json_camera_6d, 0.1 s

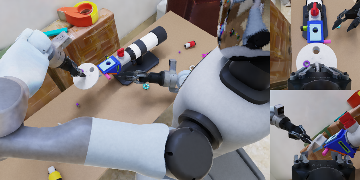R -61 -65 963, -100 -7 -2, 1 -33 95, 65. L -222 -66 930, 29 24 93, 64 68 -37, 10. Camera 1415, 0 -51 -86
{"right": {"position": [-0.061, -0.065, 0.963], "rotation": [0.072, -0.943, -0.325, 0.006, -0.326, 0.946], "gripper": 0.065}, "left": {"position": [-0.222, -0.066, 0.930], "rotation": [0.717, -0.696, -0.042, 0.635, 0.676, -0.373], "gripper": 0.010}}

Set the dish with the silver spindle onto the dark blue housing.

{"right": {"position": [-0.062, -0.064, 0.964], "rotation": [0.072, -0.943, -0.324, 0.007, -0.324, 0.946], "gripper": 0.065}, "left": {"position": [-0.217, -0.071, 0.928], "rotation": [0.721, -0.691, -0.050, 0.635, 0.688, -0.350], "gripper": 0.000}}
